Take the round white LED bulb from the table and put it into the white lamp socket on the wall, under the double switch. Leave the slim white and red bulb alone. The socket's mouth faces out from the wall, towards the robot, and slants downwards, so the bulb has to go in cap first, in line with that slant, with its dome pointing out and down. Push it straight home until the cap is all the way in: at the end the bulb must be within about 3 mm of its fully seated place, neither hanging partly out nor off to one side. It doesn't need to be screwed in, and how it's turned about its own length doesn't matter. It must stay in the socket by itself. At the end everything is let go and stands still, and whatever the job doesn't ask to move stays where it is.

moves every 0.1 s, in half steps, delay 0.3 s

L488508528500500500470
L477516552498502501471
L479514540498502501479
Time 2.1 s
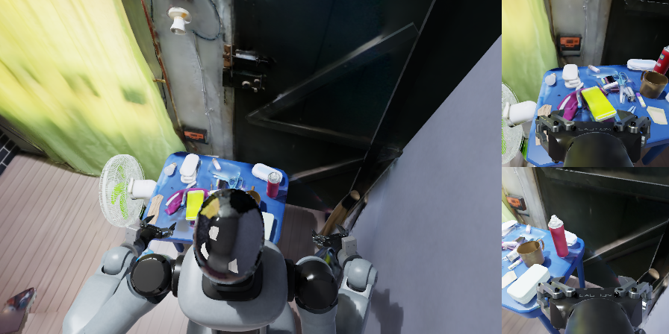C557 R575789362484560578598500520101e551754222 L411789369525560576595499470101e381715227

L478516538498502501495
L477522552
L470522564497502502500
L478518538
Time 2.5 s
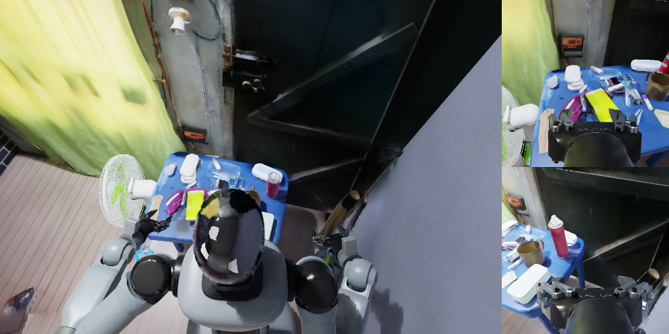C557 R575789362484560578598500520101e551754222 L408791377526561575595499469073e375720235

L477516541
L474522552498502501500e461496564
L467522563e455490579
L474518540
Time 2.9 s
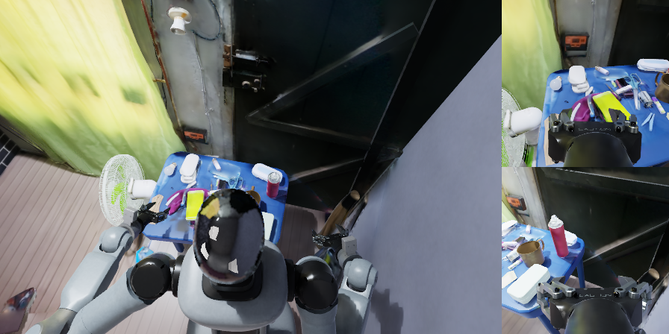C557 R575789362484560578598500520101e551754222 L404795387526562574595499468073e367723246

L476518539497500502500
L475520553
L466520566498502504500
L476520539
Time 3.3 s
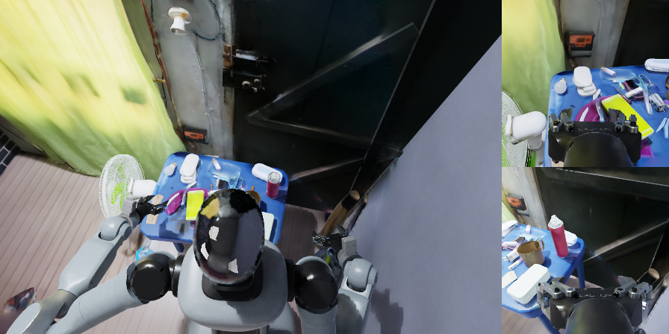C557 R575789362484560578598500520101e551754222 L400798398527563573594499466073e361722259

L474518540
L476522551497502499500
L466522561
L473520538
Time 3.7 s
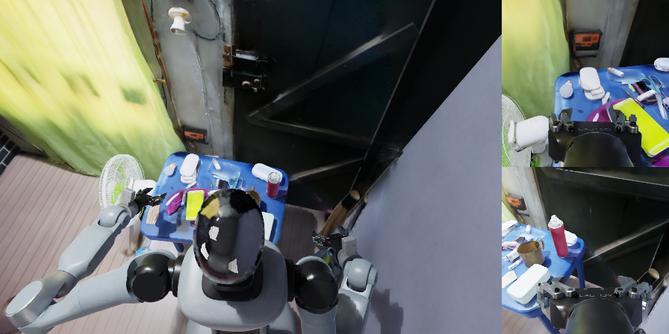C557 R575789362484560578598500520101e551754222 L395801408527564572594499465073e356721272

L475522537497502502500
L474524552
L464526562497500502500
L478522538
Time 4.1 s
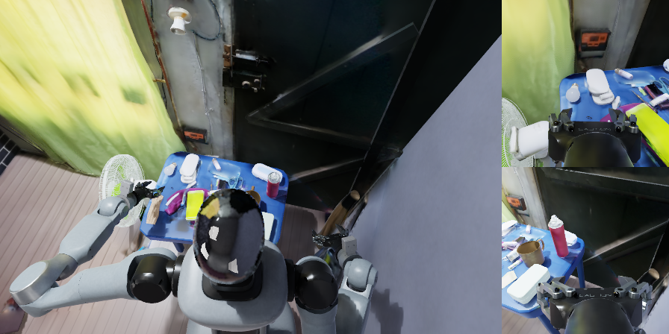C557 R575789362484560578598500520101e551754222 L391804419528564571593499464073e354720283

L483524539
L485534550498502501500
L482538554
L482528538
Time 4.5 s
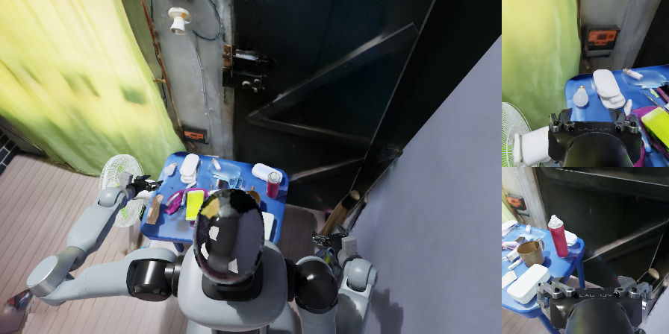C557 R575789362484560578598500520101e551754222 L386808429528566570593500463073e356730291

L493530525497500499500
L502532520
L505532518
L503526514
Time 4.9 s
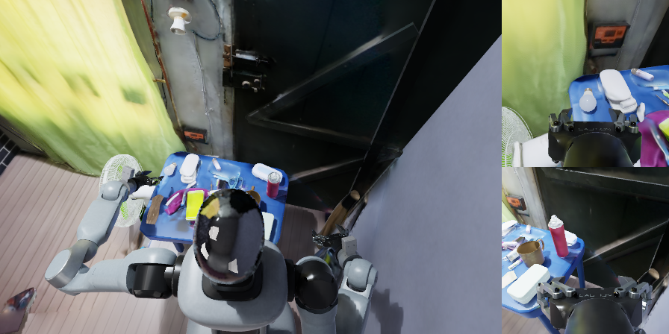C557 R575789362484560578598500520101e551754222 L384814438529566569592500462073e361740299

L502520512498500501500e505504518
L502516508e503500517
L502514508
L500514507
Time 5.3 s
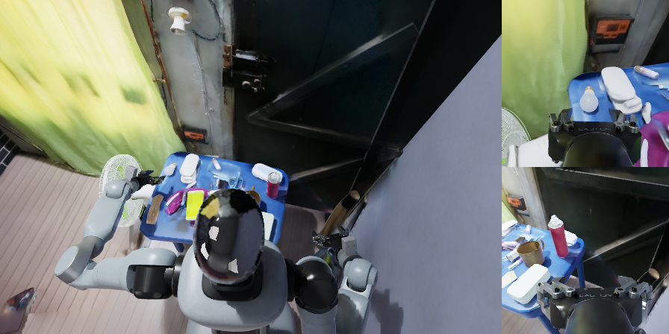C557 R575789362484560578598500520101e551754222 L385819442529567569592500461073e364744303

L502512508
L501510506
L503510505
L504508502
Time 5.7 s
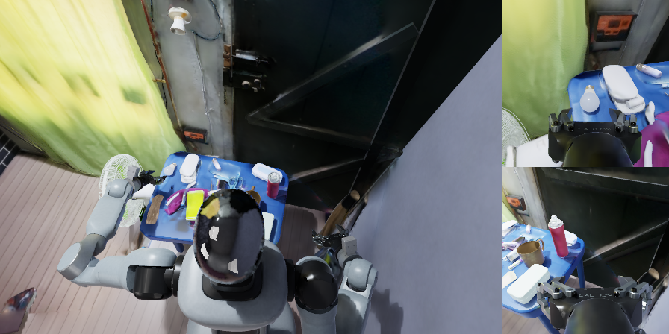C557 R575789362484560578598500520101e551754222 L385822444529567568592500461073e365744306

L503502501
hold
hold
L509520520500504500500
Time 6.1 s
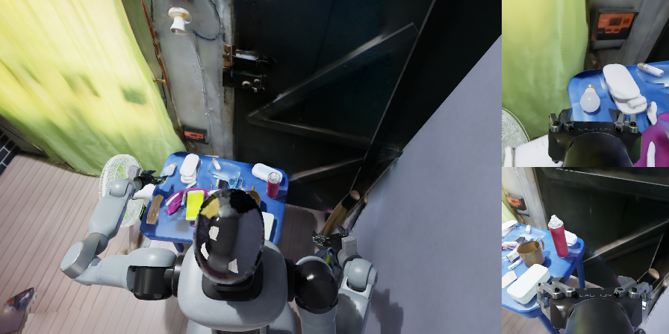C557 R575789362484560578598500520101e551754222 L385823445529567568592500462073e365745307

L519538537
L514532524
L508530518498502501500
L504526528
L513526523
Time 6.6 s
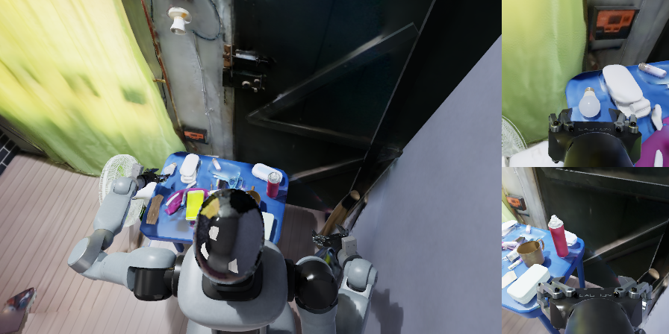C557 R575789362484560578598500520101e551754222 L388827449530567568591500460073e369749312

L506526515
L504520516
L506518515
L506516510
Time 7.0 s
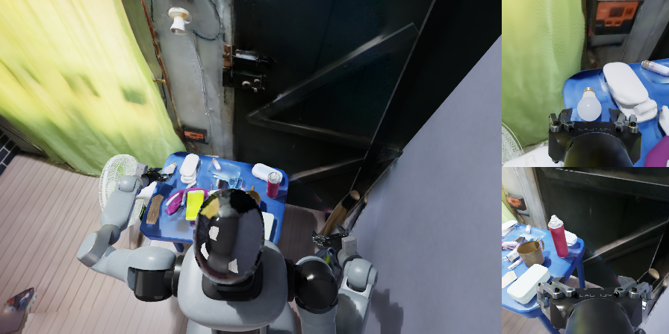C557 R575789362484560578598500520101e551754222 L390832454530567568591501459073e373751318

L503510505
L503508505
L504508507
L505508509
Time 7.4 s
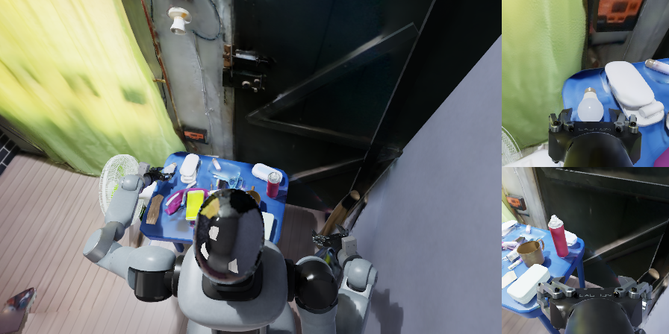C557 R575789362484560578598500520101e551754222 L391835456530567568591500459073e376753321

L505510509
L504510507
L504508502499500498460
L500504500499500498460
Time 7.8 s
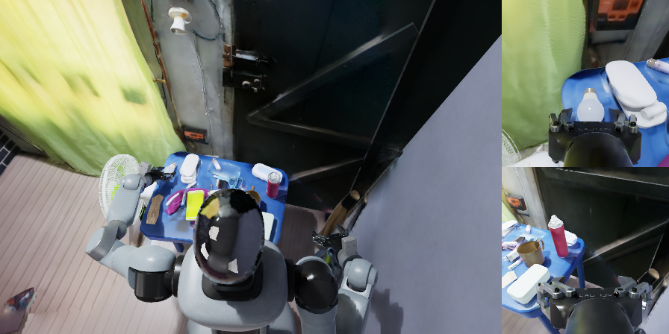C557 R575789362484560578598500520101e551754222 L391836458530567568591501459073e377753323

L500500500500500500460
L502500499500500500460
L503500501500500500460
L500500500500500500460
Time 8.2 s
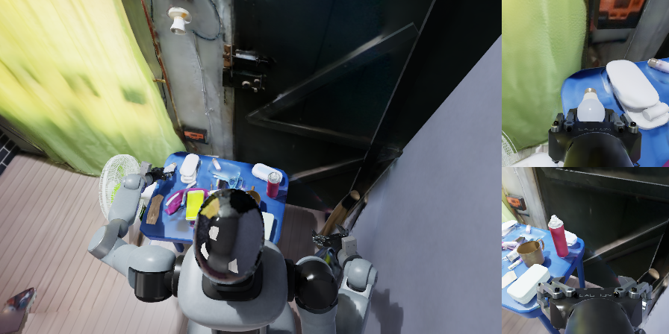C557 R575789362484560578598500520101e551754222 L392837459530567567591500459050e378754324

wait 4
L498470497
L495442491
L493406492
L497390490
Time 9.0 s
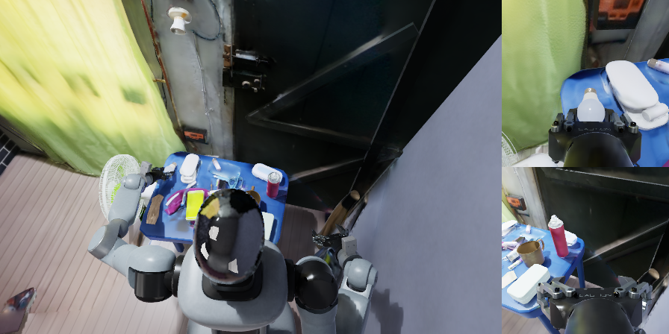C557 R575789362484560578598500520101e551754222 L392837459531567567591500459050e378754324

L504382491
L506384490506500499490
L516386488511500499490
L522388485512498498490
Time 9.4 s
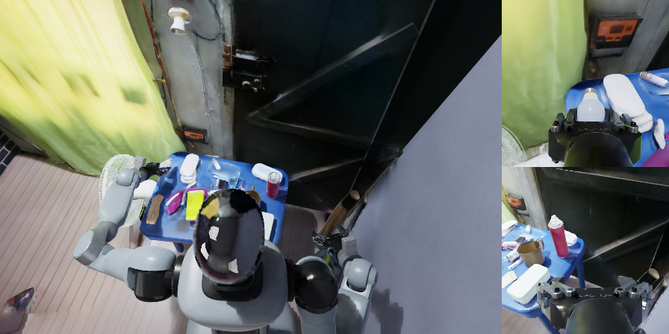C557 R575789362484560578598500520101e551754222 L390819456530568567591499459050e370748317

L532386488518498495490
L537388488520496495490
L540390486520496495490
L542388485520496495490e474460462
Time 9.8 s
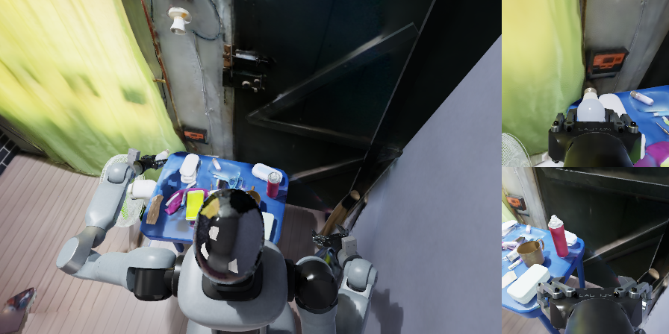C557 R575789362484560578598500520101e551754222 L392800453530564571592500461050e364742310

L540388486522494494490e474454467
L541390483520496495490
L543392482520496495490
L539388484520496495490
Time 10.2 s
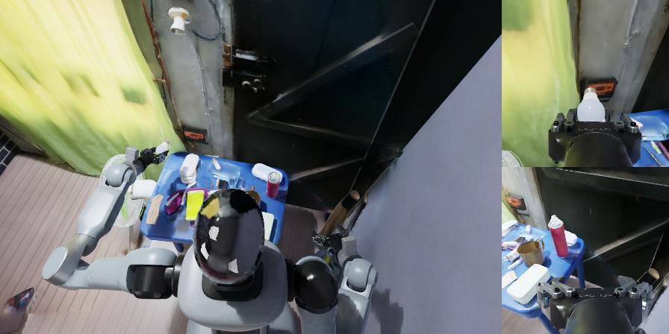C557 R575789362484560578598500520101e551754222 L399775450528550582594501467050e359736300

L543390482518496495490
L540390482519496496490e488468486
L542390481519498496490e487466489
L539392480516498496490
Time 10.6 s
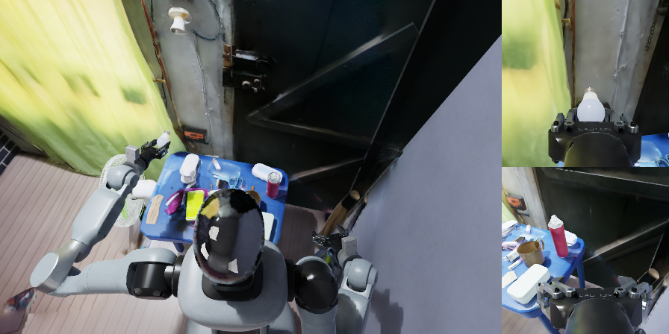C557 R575789362484560578598500520101e551754222 L406754447526538589596501471050e356730294

L539392480516496496490
L538392478514496497490
L542392476514498497490e493476508
L540388477517498497490e489464513
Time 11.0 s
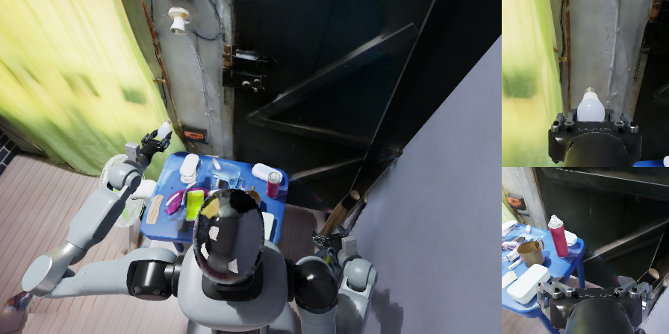C557 R575789362484560578598500520101e551754222 L413732443524526593597501475050e355726293

L540392477515498498490
L539392475512498498490
L539396475511498499490
L539396475512496498490e494462533
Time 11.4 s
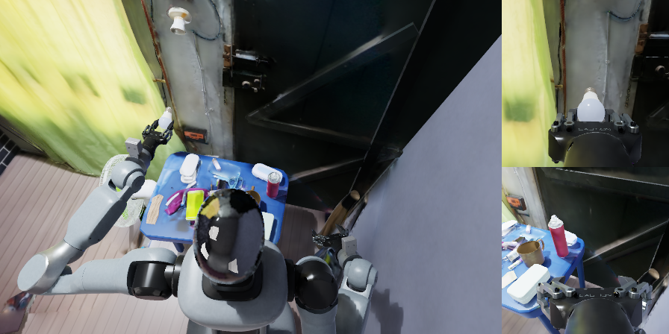C557 R575789362484560578598500520101e551754222 L420711439521517596598501478050e354722295

L539398475512498498490e499476542
L538400474511498499490
L537400476510498497490
L542398476511498496490e521506585
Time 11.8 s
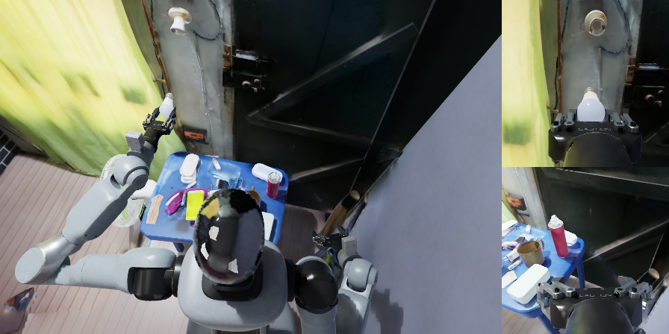C557 R575789362484560578598500520101e551754222 L427689434519508598598500481050e353718302

L524438486508500498490e510490545
L510482494
hold
hold
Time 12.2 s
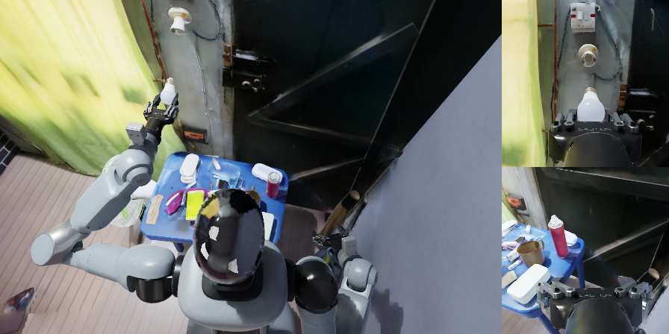C557 R575789362484560578598500520101e551754222 L433670430516502599599499484050e356720315

hold
L502488524
L506476547499498498490
L506474563
L506470566496498498490e523474565
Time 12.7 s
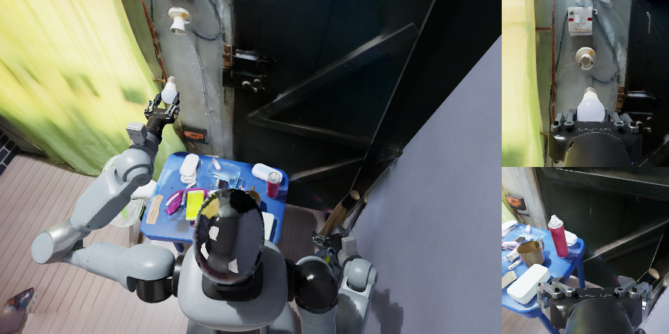C557 R575789362484560578598500520101e551754222 L434668430517500599599500483050e357719318

L504478555e510460542
L501476555497496499490
L505476557
L505474553e516468537
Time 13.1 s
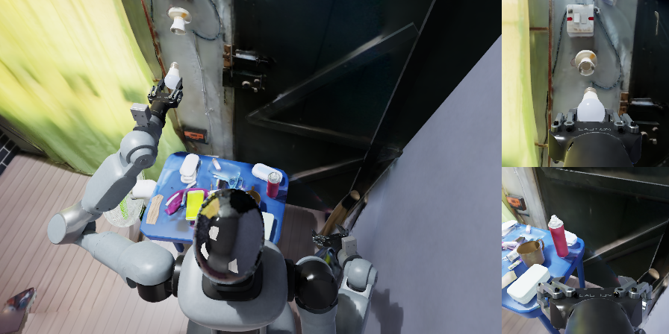C557 R575789362484560578598500520101e551754222 L436663440517502599599498483050e362719331

L500486532e498462508
L502476543497498499490
L507460565
L504472546e521472532
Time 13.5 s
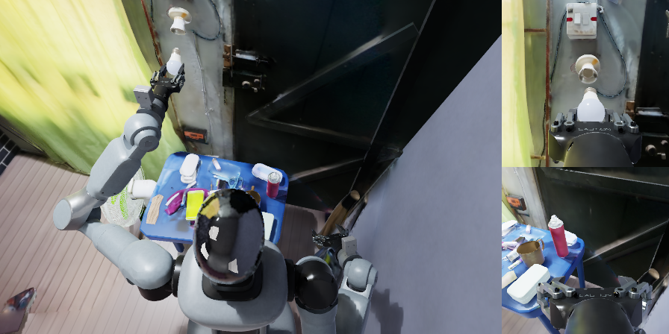C557 R575789362484560578598500520101e551754222 L437657451515503599599498485050e367713340

L497496518e499482503
L497500502
hold
hold
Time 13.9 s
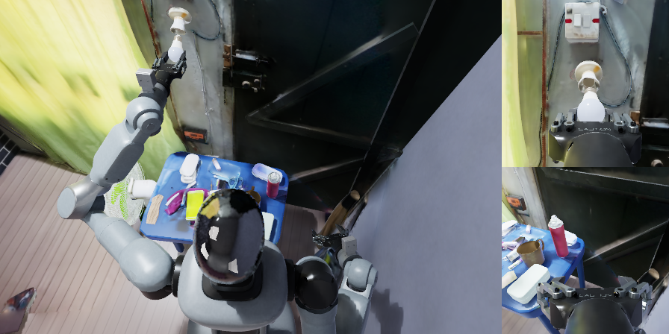C557 R575789362484560578598500520101e551754222 L439652460515504599599497485050e370708346

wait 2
L502490512
L503482526502498499490
L503484526
L503488521e494462497
L502486520e488452491
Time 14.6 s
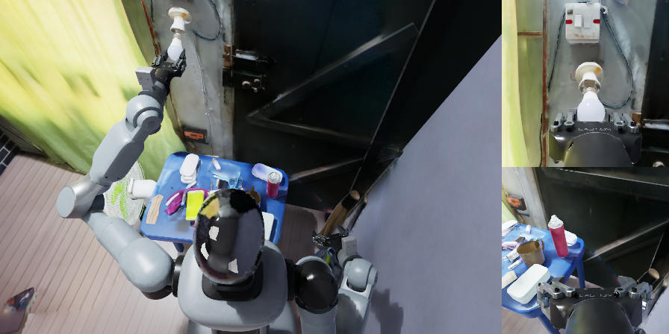C557 R575789362484560578598500520101e551754222 L438651462514503599599497486050e370707346

L495490519
L500488516
L502484512
L501488506e494472494
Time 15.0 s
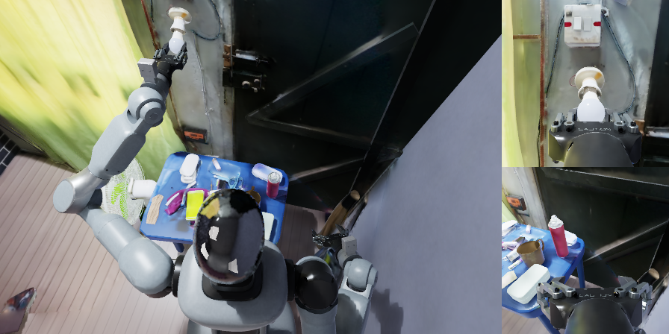C557 R575789362484560578598500520101e551754222 L439648466514503599599497486050e371701347

L502490503e492476491
L502492503
L502490503
L502490503
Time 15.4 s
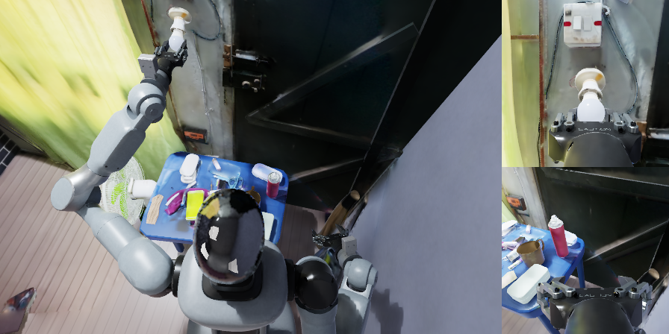C557 R575789362484560578598500520101e551754222 L439647468513504599599498487050e371698348

L502490503
L502490503
L502490503
L501490502
L501490502
L502490503
L502490503
L501490502
L501490502502500499523
L502490503502500499523
L501490502502500499519
L500498500502500499506
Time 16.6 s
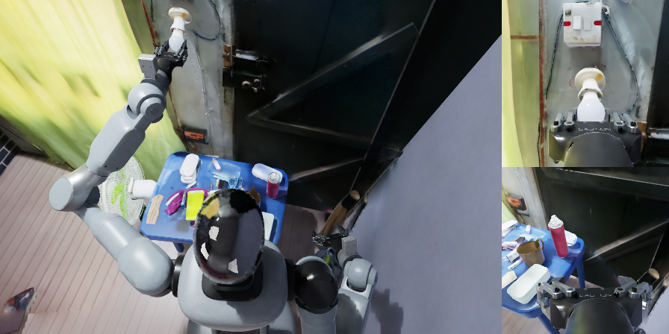C557 R575789362484560578598500520101e551754222 L439647468513504599599498487050e370697347

hold
hold
hold
L496502470
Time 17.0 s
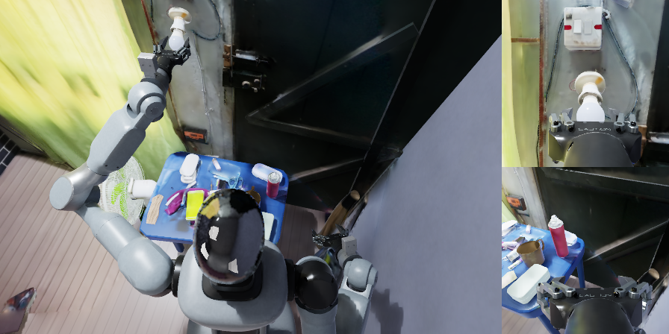C557 R575789362484560578598500520101e551754222 L439646468513503599599497487071e370697347

L491504440
L491504427
L494508430e464488445
L496510440e466482445
L493510451
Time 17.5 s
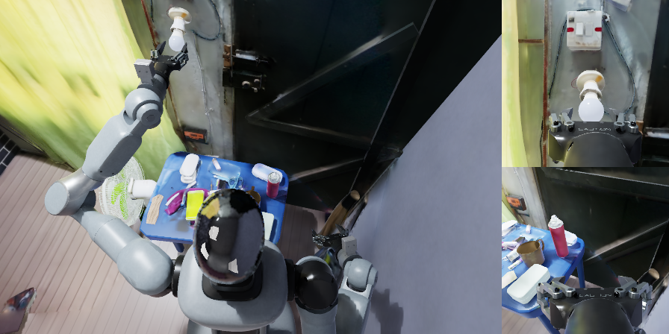C557 R575789362484560578598500520101e551754222 L438646463513503599599497487071e368697344

L498512460
L497506467
L498504473
L497504479e488488475
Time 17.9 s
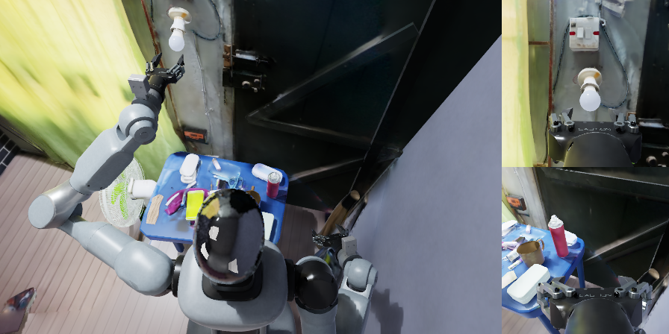C557 R575789362484560578598500520101e551754222 L436648449513503599599497487071e361695334

L497504483e488486475
L497504486
L500506488
L500502488
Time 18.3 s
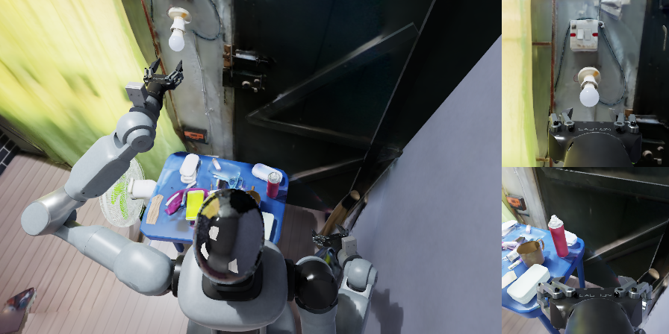C557 R575789362484560578598500520101e551754222 L435649444513502599599497487071e359695329

L498502488
L499500489
L499498494e496490489
Le497490490
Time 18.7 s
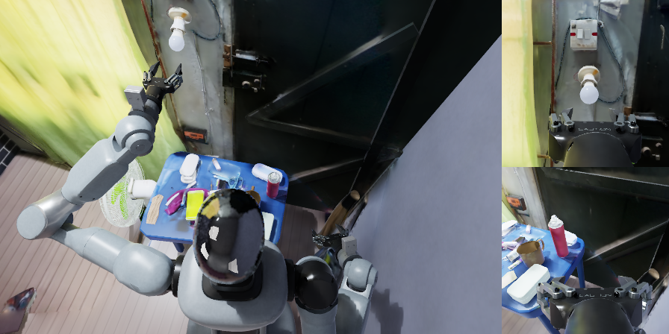C557 R575789362484560578598500520101e551754222 L435650442514503599599497486071e358694326

hold
hold
hold
hold
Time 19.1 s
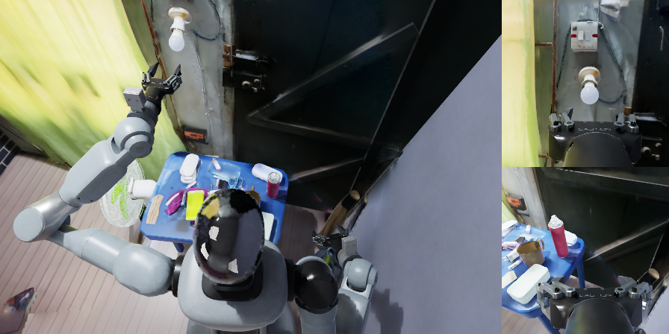C557 R575789362484560578598500520101e551754222 L435650440513503599599497487071e357693325

hold
hold
hold
hold
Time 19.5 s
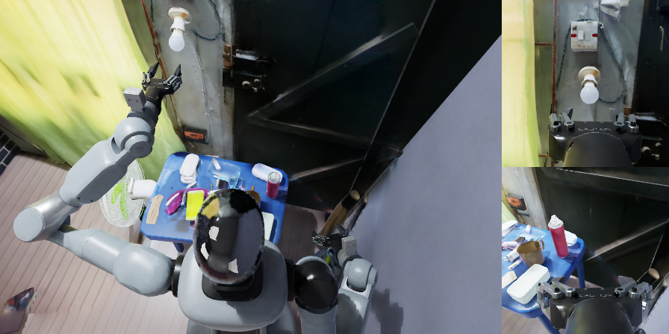C557 R575789362484560578598500520101e551754222 L435650440513502599599497487071e357693325

hold
hold
hold
hold
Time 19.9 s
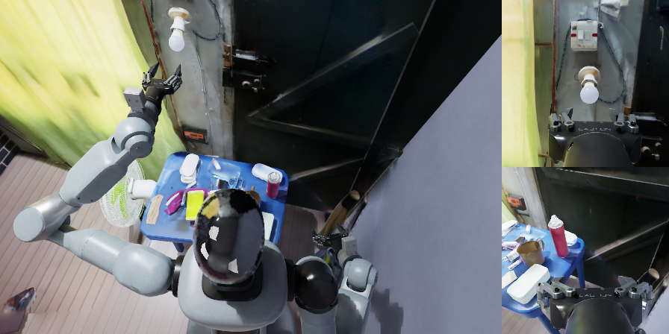C557 R575789362484560578598500520101e551754222 L435650441513503599599497487071e357693325

hold
hold
hold
hold
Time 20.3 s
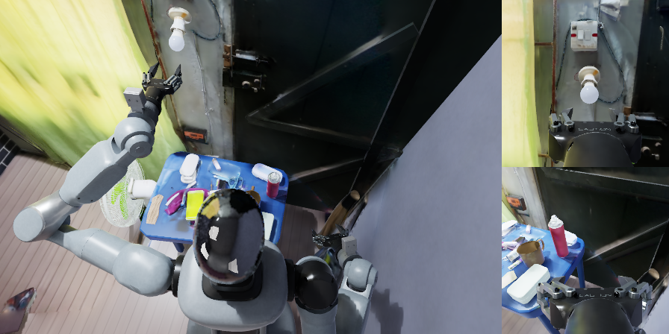C557 R575789362484560578598500520101e551754222 L435650441513503599599497487071e357693325

done
